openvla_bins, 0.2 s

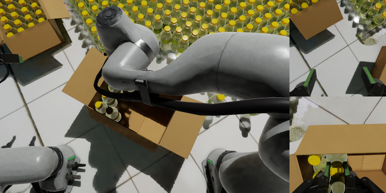R -76 -95 776, 4 31 95, 88 43 -17, 30. L -470 -125 630, 6 -17 98, 100 -3 -6, 90. Camera 925, -3 -28 -96

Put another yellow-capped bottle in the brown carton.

128 131 138 128 128 128 0 128 128 128 128 128 128 253
